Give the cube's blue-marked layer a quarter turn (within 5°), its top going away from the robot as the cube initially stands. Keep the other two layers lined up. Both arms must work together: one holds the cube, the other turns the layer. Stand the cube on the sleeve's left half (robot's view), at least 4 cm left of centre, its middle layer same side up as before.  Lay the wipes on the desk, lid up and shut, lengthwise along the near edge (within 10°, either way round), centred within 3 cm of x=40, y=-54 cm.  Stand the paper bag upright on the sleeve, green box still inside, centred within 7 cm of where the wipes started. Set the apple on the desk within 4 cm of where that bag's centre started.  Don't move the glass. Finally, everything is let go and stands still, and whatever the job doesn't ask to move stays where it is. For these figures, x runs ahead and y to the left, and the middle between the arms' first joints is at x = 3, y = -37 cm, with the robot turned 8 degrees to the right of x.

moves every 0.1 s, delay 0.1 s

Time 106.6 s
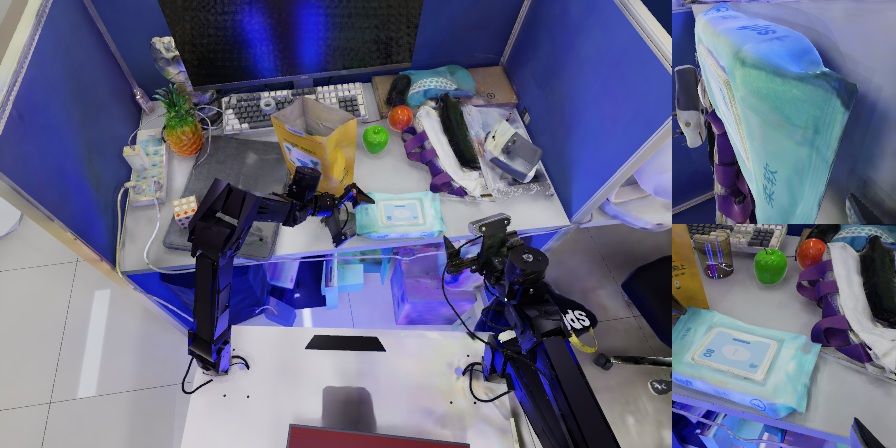C561 R566692352471536589595500531085 L518724385588545516454589504082

L499505498
L499505498
L498506497
L498506497
L498506497
L498506497
L491503495
L483500492
L474492489498499501500
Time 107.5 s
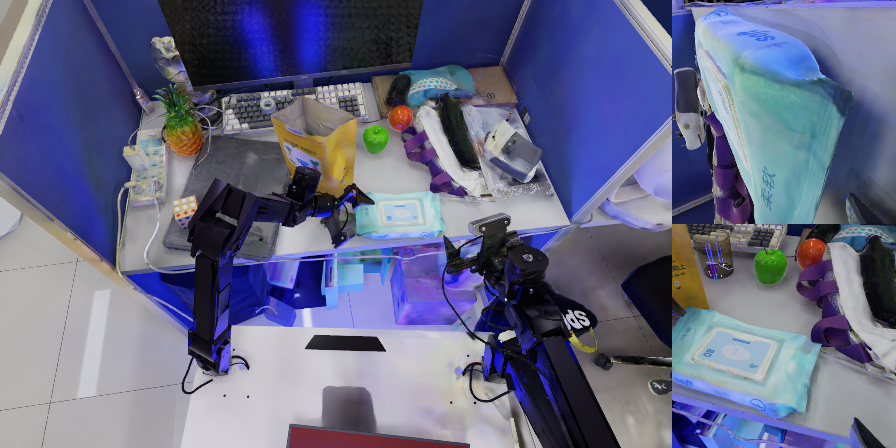C561 R566692352471536589595500531085 L516724384588545515454589503082

L468485489
L477490490
L486484492494496499500
L491476491490492498500
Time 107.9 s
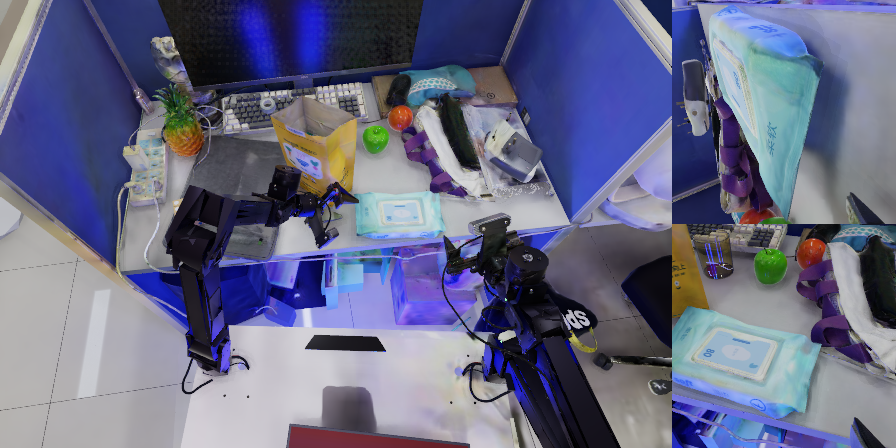C561 R566692352471536589595500531085 L507719382588545517454589502082

L496466493486488496491
L501466496484486496491
L502479498486489497494
L503478498486489497493
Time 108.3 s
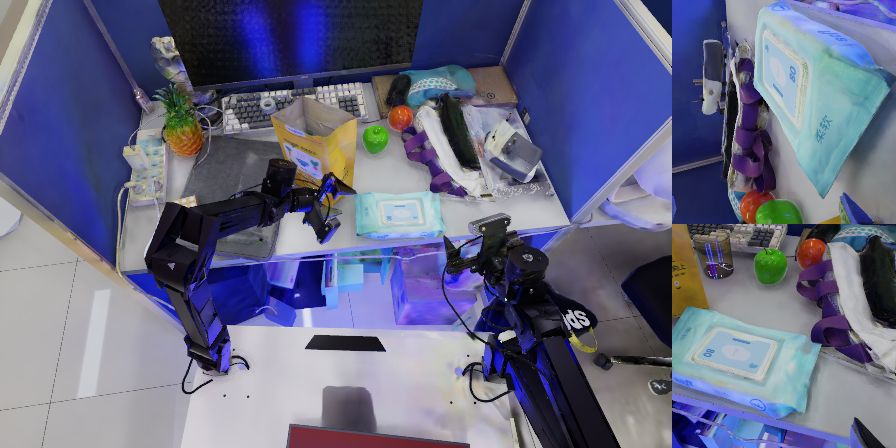C561 R566692352471536589595500531085 L506706380588543522459590486075

L503472499485486497493
L503475499488489497495
R496502509500500499500 L502475500487488497493
R492505518499499497500 L502474499484486497493
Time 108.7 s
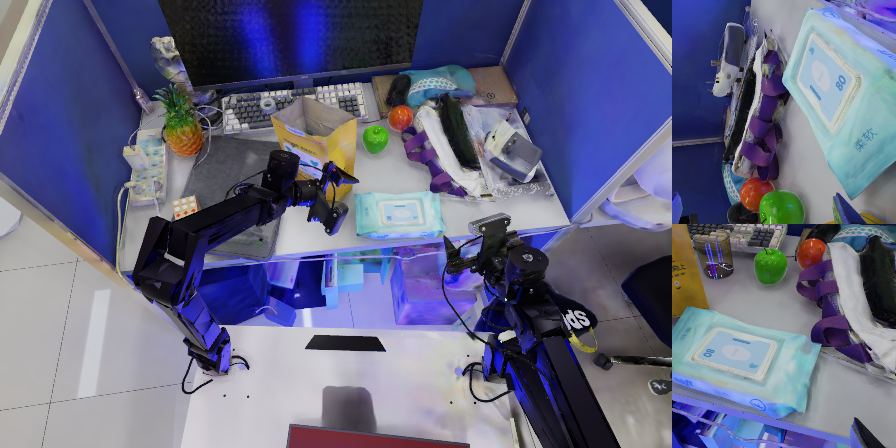C561 R566693352471536589595500531085 L508696379587542527466589468068

R494503517 L503476499488489497495
R492501522501499497500 L502478500489490497493
R488502530501498496500 L501481500488489498493
R485505535501498495500 L502475499487488497495
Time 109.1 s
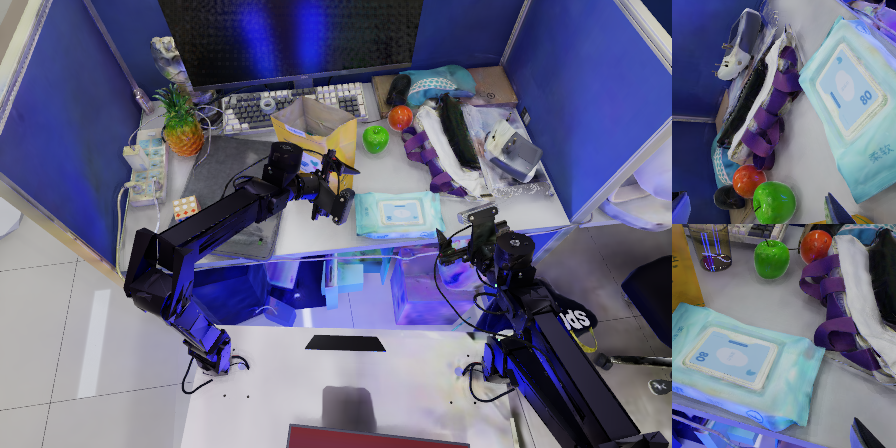C561 R563696360471540587594497533085 L510686379585543531474584453060

R491500523503499497500 L501484500491492498500
R491499523502499497500 L500487500491492498493
R489503529501498496500 L501484499490490498494
R486507535500498495500 L502475499490489497500
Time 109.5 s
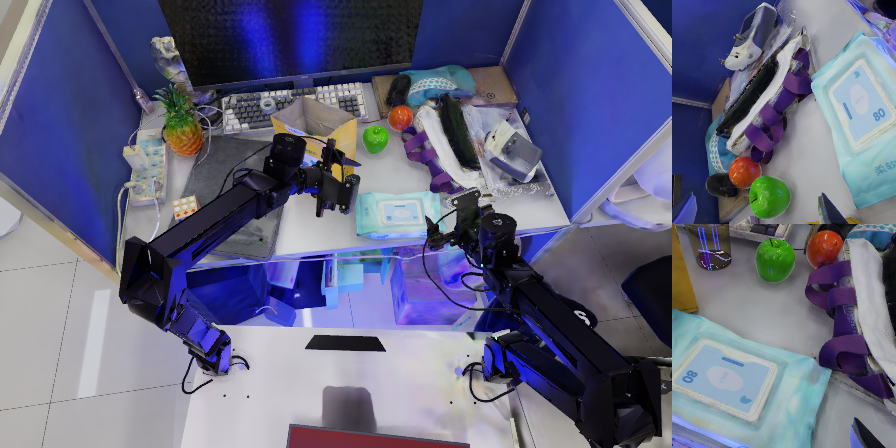C561 R558699370470543585593493536085 L511679379583544534482579441054

R490503525501498496500 L501481500492491498500
R489502525501498496500 L500484500491491499493
R487504530500498495500 L501482500489490498493
R485507534500498494500 L502476500489489497495
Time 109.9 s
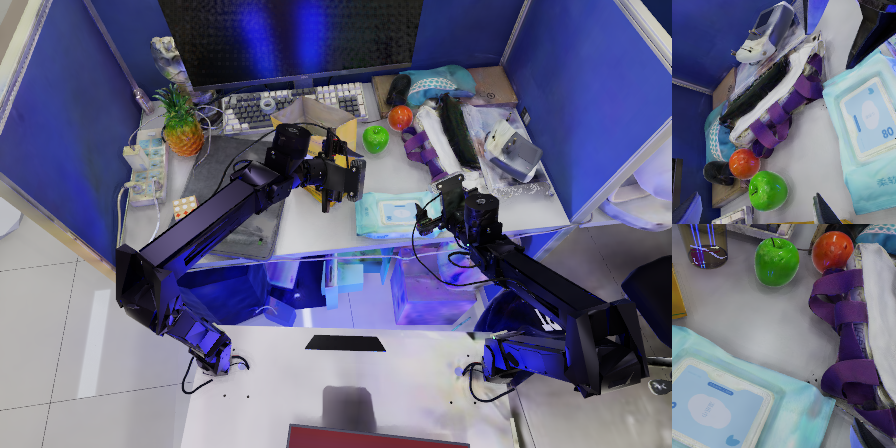C561 R554701381470546584591489539085 L512670378581545538490573433049

R490504525501499496500 L500484500491491498500
R490505525500499496500 L499488501491491499494
R488506529500498495500 L498487502490490499494
R486508533499498494500 L498483503489489498500
